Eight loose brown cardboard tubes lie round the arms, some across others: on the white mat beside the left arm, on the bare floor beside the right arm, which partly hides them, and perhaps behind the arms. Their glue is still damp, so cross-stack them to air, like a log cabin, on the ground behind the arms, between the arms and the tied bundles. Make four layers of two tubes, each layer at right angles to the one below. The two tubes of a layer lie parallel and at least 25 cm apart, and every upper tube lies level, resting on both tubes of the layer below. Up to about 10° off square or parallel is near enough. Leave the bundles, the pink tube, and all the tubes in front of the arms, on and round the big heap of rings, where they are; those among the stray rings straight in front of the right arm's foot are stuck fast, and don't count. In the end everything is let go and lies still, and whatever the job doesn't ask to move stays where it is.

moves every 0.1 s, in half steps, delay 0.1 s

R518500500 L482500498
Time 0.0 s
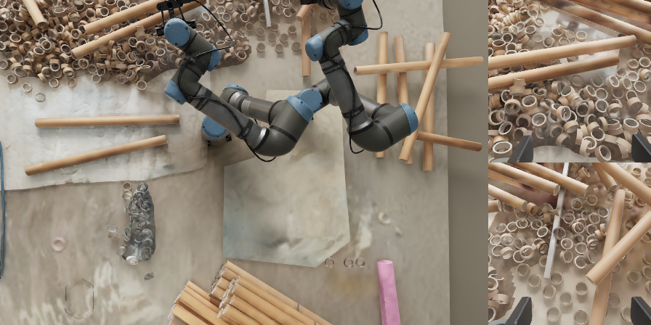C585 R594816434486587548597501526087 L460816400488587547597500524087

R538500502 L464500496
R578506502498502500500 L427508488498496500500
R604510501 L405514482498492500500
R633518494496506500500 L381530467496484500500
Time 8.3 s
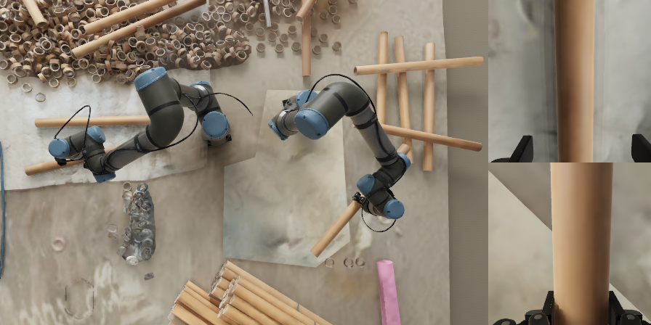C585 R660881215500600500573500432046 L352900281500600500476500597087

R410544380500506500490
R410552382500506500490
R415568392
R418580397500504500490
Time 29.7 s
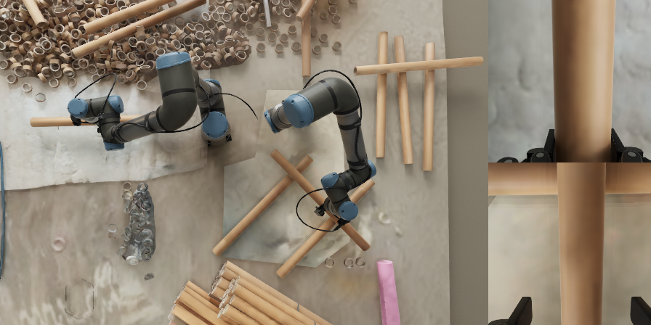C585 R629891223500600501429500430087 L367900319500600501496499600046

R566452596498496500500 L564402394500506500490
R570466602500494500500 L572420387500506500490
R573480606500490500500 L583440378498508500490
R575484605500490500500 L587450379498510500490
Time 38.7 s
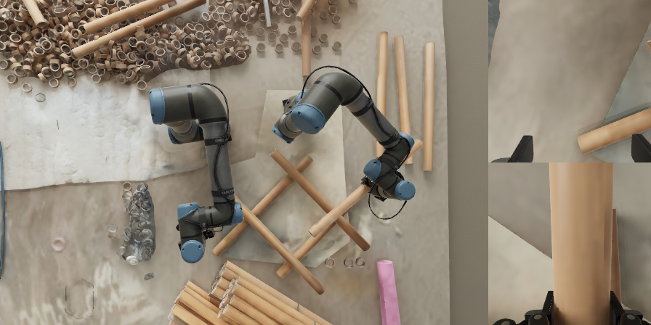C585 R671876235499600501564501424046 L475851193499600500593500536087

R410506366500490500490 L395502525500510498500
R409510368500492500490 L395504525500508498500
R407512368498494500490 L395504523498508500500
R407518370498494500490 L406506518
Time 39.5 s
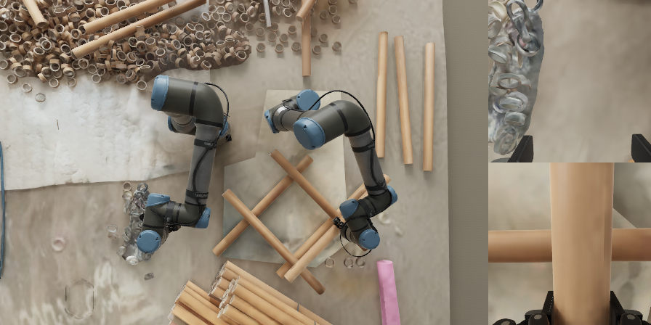C585 R638884189499600500570501428046 L441853201500600500596500529087

R466538458 L467502505
R486524484 L484500500
R493510493 L494500499
L500498498
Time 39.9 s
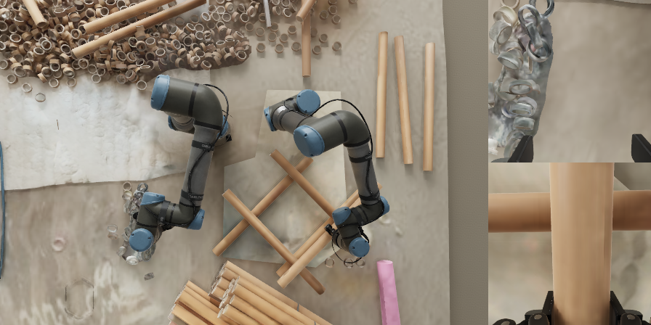C585 R635888186499600500570501428046 L438853201500600500596500529087

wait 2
R500504496
R501508494
R503516494
R502520496
R500520498
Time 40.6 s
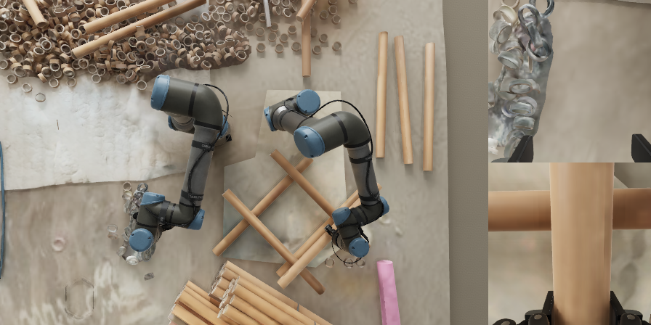C585 R636890185500600500570500428046 L438853201500600500596500529087

R500518500
R500512500502500500528
R500510500502500500528
R500504500500500500528
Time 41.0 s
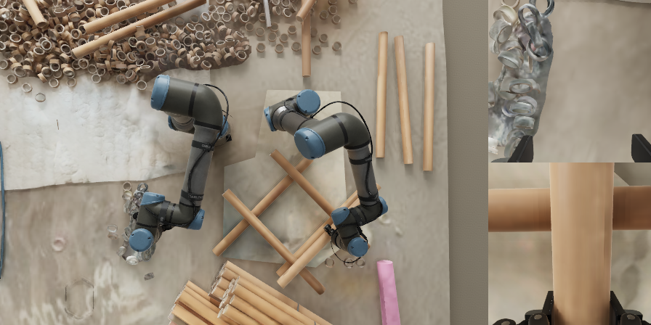C585 R636892185499600500570501428060 L438853201500600500596500529087

R500502500500500500520
R498502500500500500507
hold
hold
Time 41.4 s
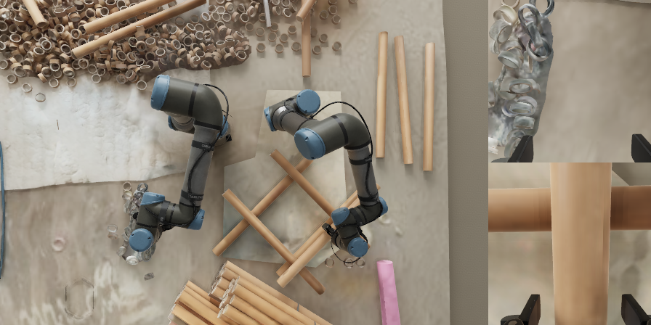C585 R636892185499600500570501428074 L438853201500600500596500529087

hold
hold
R500484502500500500513
R500464502500500500513
R508428515500500500512
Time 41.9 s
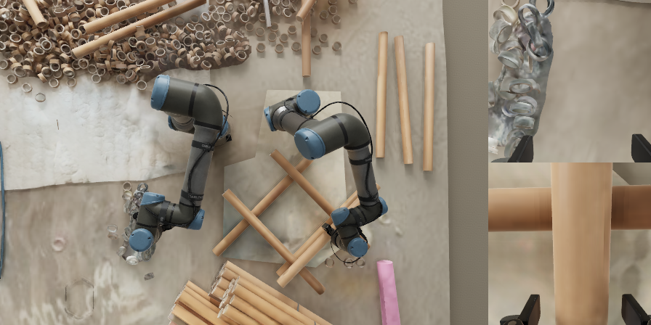C585 R636889185499600501570501428087 L438853201500600500596500529087

R517408528
R543420573500498500500
R559444607500496500500
R570470634500492500500
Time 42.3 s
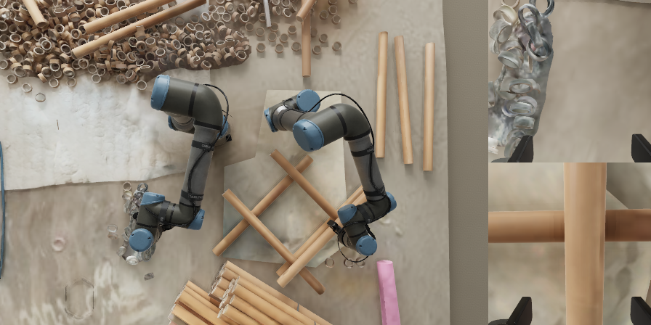C585 R643876199499600501571501430087 L438853201500600500596500529087

R568476636500490498500
R568484640500486498500
R568486640500484500500
R566490640498482500500
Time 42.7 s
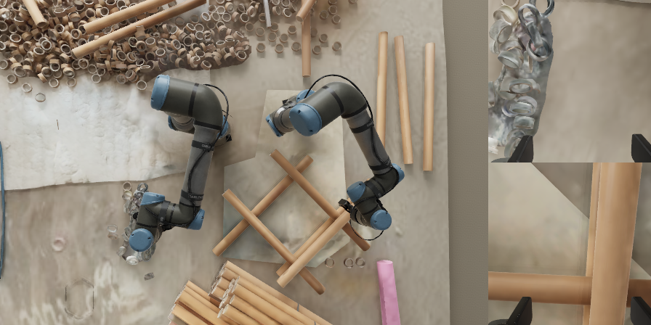C585 R654874220500600501576501435087 L438853201500600500596500529087

R564492639500480500500
R561494641500478500500
R561494643500476500500
R559496645500476500500
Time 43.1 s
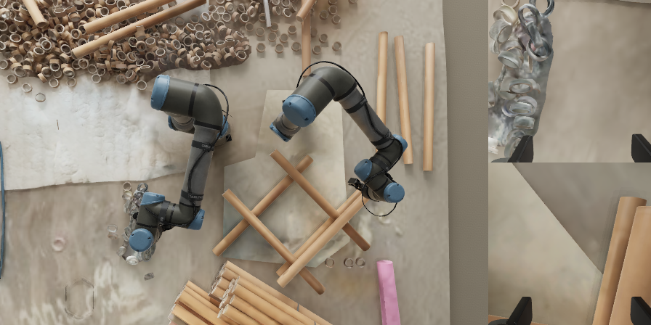C585 R665873246499600501584501446087 L438853201500600500596500529087

R557496643500476500500
R557498643500474500500
R557500643500474500500
R557502645500474500500
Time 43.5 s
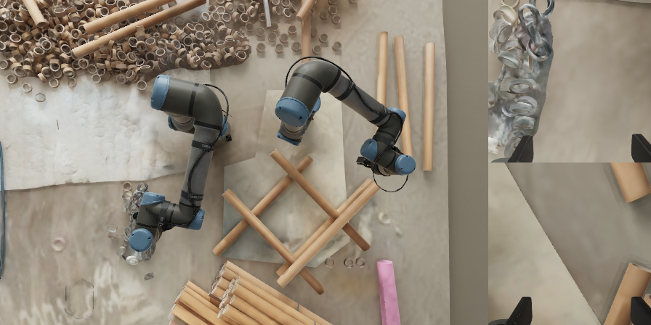C585 R677872275499600500592501462087 L438853201500600500596500529087

R557506643500474500500
R557510645500474500500
R555512643500476500500
R555516643500478500500
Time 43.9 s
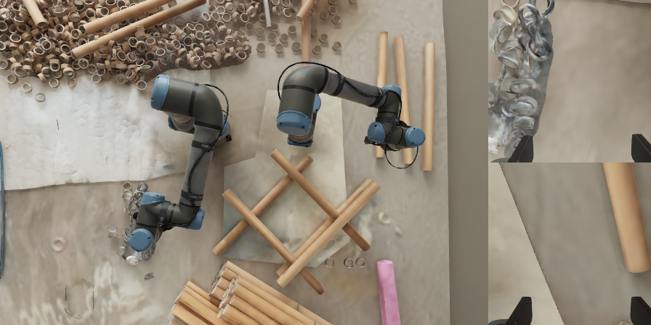C585 R686874297499600500597501475087 L438853201500600500596500529087

R555522643500478498500
R557530641500480500500
R555534641500482500500
R556540637500486500500
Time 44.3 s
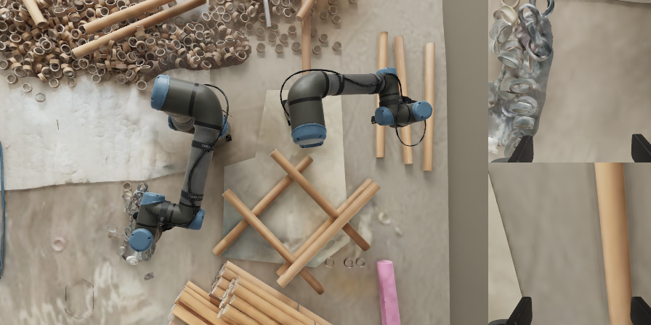C585 R696879322499600500599501487087 L438853201500600500596500529087

R556544637500486500500
R554554632500490500500
R555560630500490500500
R549560612
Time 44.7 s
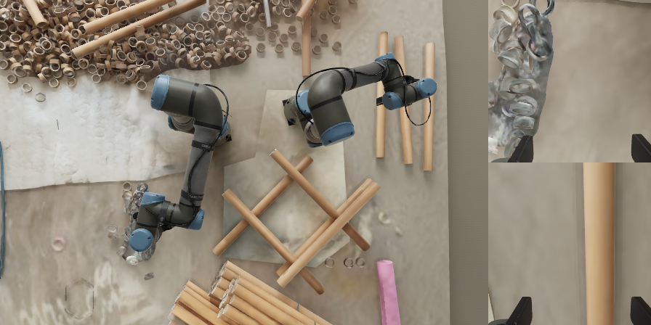C585 R706888347500600500600500494087 L438853201500600500596500529087

R542556597
R529542567
R523532551
R512516523
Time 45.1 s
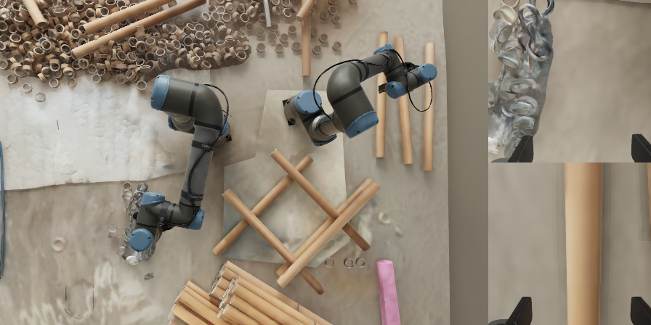C585 R712896360500600500600500496087 L438853201500600500596500529087

R505508513
hold
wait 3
R500514500
R502530500
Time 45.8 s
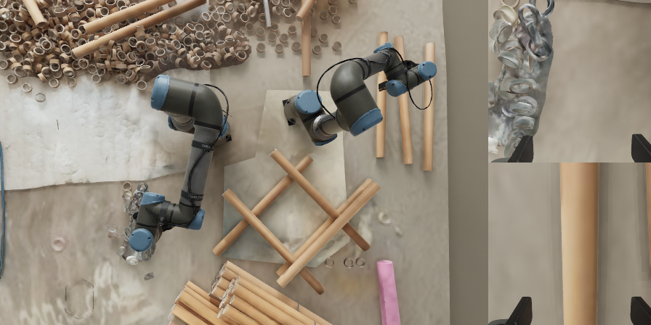C585 R713897362500600500600500496087 L438853201500600500596500529087

R502556500
R502572500
R500570500
R500558500
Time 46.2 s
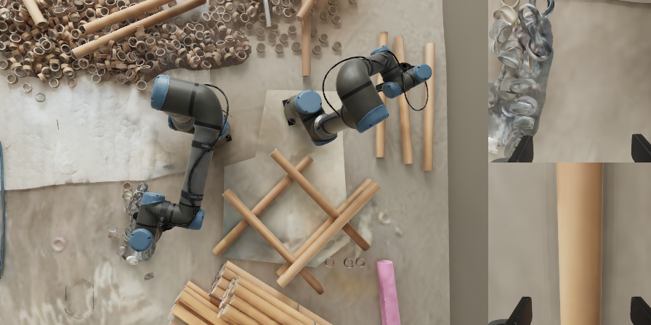C585 R713910362500600500600500496087 L438853201500600500596500529087

R500540500
R500534500
R500520500500500500460
R498512500500500500460
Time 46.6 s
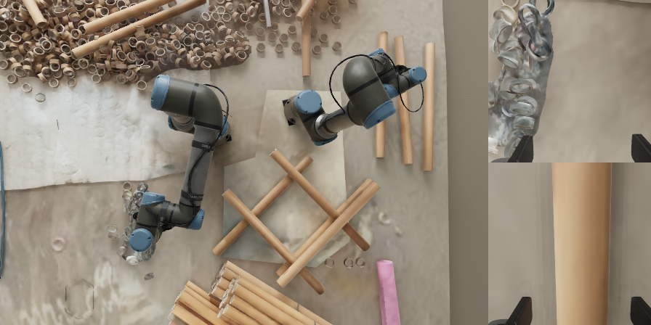C585 R713915362500600500600500496077 L438853201500600500596500529087

R498502500500500500460
R500502500500500502460
R500500500500500500460
R500500500500500500460
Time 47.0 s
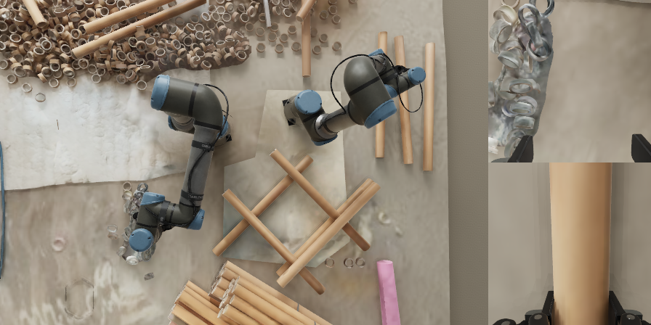C585 R713915362499600500600501496046 L438853201500600500596500529087

R500500500500500500460
R500500500500500500460
R498498498
R502490500
